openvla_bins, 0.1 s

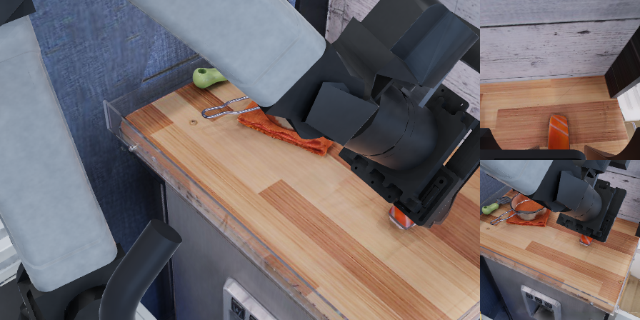R 158 34 718, 58 21 79, 59 57 -57, 55. Camera 571, 0 -71 -71

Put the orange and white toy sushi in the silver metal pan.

129 129 130 128 128 128 193
